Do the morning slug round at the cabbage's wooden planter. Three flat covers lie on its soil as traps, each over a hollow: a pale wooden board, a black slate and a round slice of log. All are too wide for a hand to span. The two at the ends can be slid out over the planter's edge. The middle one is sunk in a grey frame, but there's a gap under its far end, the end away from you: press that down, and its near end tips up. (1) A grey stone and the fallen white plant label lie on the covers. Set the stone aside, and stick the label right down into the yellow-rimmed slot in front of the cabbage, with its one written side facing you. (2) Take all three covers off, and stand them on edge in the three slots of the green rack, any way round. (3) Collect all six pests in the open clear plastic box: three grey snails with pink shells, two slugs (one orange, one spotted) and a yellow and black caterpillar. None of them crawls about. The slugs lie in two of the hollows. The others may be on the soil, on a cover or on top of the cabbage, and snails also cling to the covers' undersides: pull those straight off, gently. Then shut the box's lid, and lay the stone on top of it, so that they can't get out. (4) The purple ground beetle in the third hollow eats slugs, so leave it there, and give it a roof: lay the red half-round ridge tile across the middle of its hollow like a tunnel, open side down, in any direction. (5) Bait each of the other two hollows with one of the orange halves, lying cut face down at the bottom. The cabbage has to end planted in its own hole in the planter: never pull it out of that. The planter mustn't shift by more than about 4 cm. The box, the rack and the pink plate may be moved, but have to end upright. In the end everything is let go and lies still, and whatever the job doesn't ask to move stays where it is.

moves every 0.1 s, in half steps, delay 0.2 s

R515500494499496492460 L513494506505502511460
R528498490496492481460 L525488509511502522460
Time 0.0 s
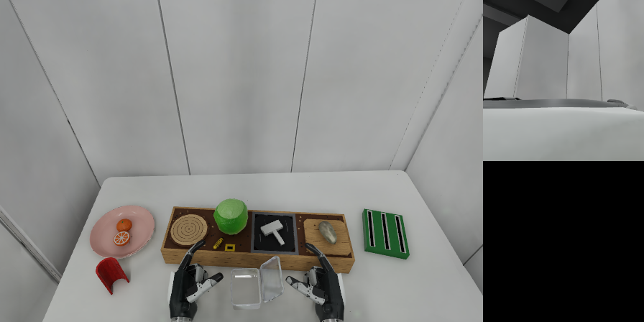C543 R535673344431438537549497587096e554694234 L478672343577452543454505589095e468693236

R549498482494488471460 L536478515516504530460
R558496478494484467460 L542474520520504533479e461506537
R562494474495484463461 L543472522519504535490e454506542
R564496474493484461485 L543474522521506537500
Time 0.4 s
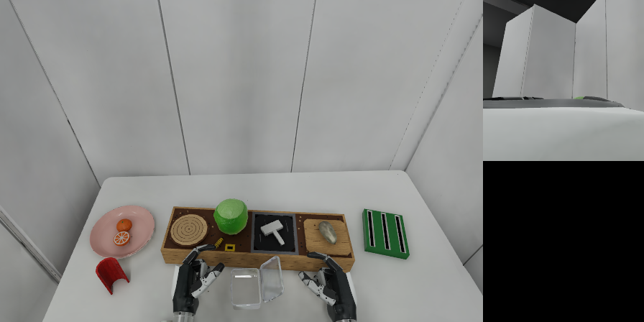C543 R541673342422447533542494590031e564694233 L483670345584462539456492589038e466693239

R562496476493484461500e636468496 L539472522521506537500
R564496476493484461500e639458499 L541472522521504537500
R569502483492484458500 L542470520521504537500
R572506488491486460500 L542470520521504535500e465494552
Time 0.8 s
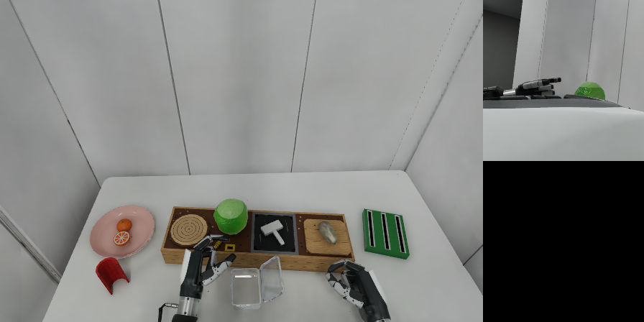C543 R552672337409469526530490595000e586690232 L491666349593480532463471588033e460694247

R579508499491490462500 L540470520520504533500e462494553
R580512507491492462500e607430517 L540474520517506535500
R561512510494496473500e583440513 L526480516513504524500
R561516514494496473500 L523478511515504520500
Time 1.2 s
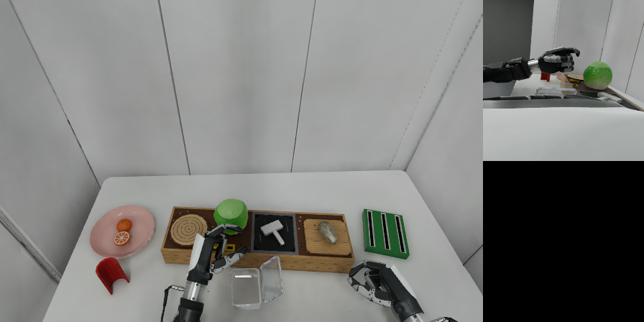C543 R565673334402493518518489598000e607680233 L499662353596498528475453584033e455693256

R563520515492496473500 L527482512517504525500
R564518517492498473500 L525486509515504524500
R568512519494498473500e558440522 L521486507517504523500
R570514520494496471500e557434524 L519490507519504523500e463486537
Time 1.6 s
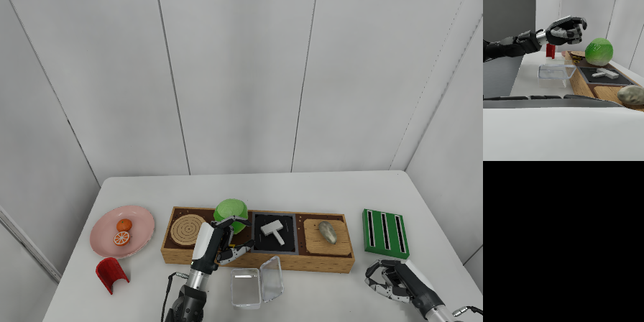C543 R577676336402510515514492599000e621669236 L504658355596511527484442580033e452692262

R566516519494498473500 L515494506517504521500e461486535
R567518523492500473500 L510498503519504523500
R569520524490498470500 L506500503523504523500
R563516523494500473500 L504500501520504519500
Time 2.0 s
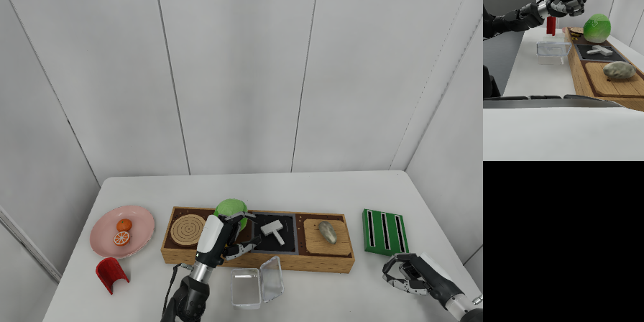C543 R589678339405527512511493599000e629659239 L508657356594522526496432573032e447689268

R563516529494502471500 L504502501519506521500e453478532
R562522533492502471500e525456540 L504502501523506523500e445472537
R554518532493502475500e521460537 L502502500521504521500
R555518538494506473500 L500500502521504521500
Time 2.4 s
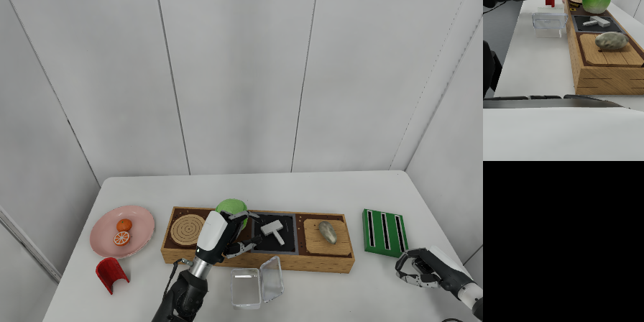C543 R600683343411544510510497599000e634653244 L509657356592530526507423563032e441687273

R554522546494508471500 L504502501523506523500e453468536
R545518540493506475500 L504502499520506519500e451466536
R545516542493506475500 L500502502521504521500
R550522547494508471500 L499504504523504523500
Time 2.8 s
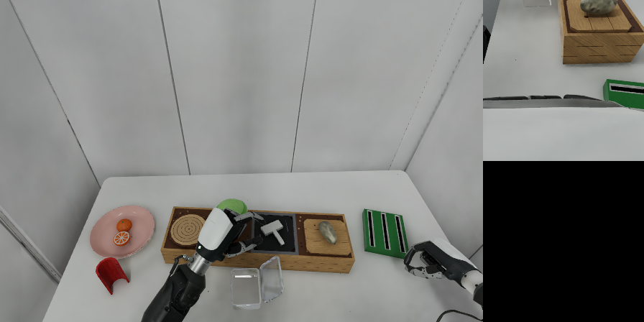C543 R610687350421560510513499599000e636648252 L511657355588538528520417552032e434682279

R543518542495510477500 L502500502518504519500e463464533
R540516544495508477500 L504500499520506519500e459456537
R546522549492508473500 L502502500525506524500
R537518541493508479500 L497498504521504521500
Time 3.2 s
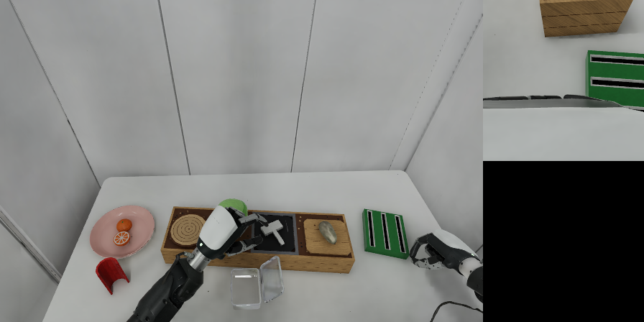C543 R619691357433573511517501599000e636647260 L511658355584545531532414540032e428676284

R531514539496508481500 L501498504521504521500
R535516539497506479500 L506502499527506526500e469450538
R525512526496506487500 L505502497528508528500e464438543
R508504513 L495502503532508531500
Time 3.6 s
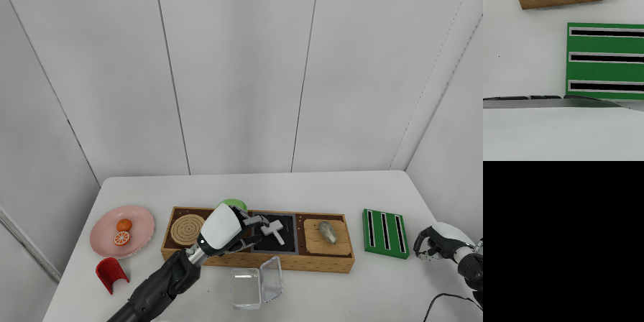C543 R626695364445583511522502598000e634647268 L512658356578552536545415526032e423670290

R501500504e492516503 L483502508530510530500
R504502503e490520501 L475508505528512530500e465432534
L463520505526512532500e457424531
R502504500 L450522509526512534500
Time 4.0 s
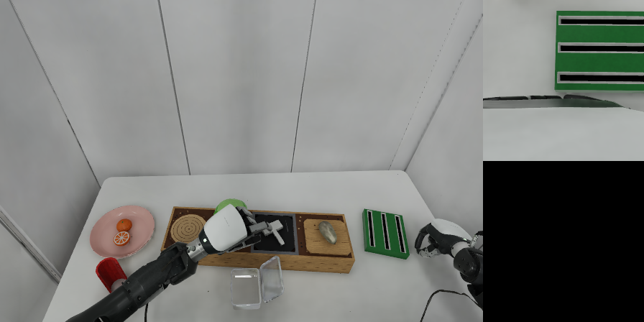C543 R628695367449585510523502597000e633648271 L511660355570559541562422507032e417660296

R504504501 L442522514526512534500
R504502501 L440522512524512534500
L440526510522514533500e471424518
Re490518499 L442526508522514533500e475420521
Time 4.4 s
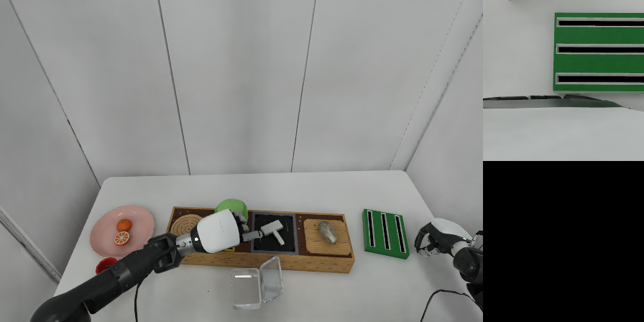C543 R628695367448585511524502597000e632649271 L503664356561565546577437488032e411648300

Re488522498 L442522512525514536500
L442516514526512532500
L444518511524512532500
L447526507522514531500e490440513
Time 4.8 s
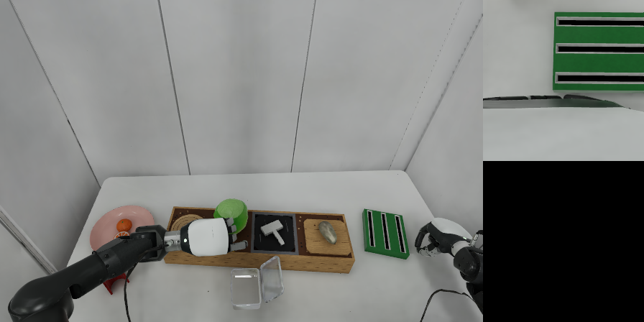C543 R628695367448585511524502597000e631651271 L493671356550570550586458472032e407637303

L465516503513508520500e496446514
Re490518499 L468508510514506518500
Re486522498 L471504508514508518500
R496502501 L471508504514510518500
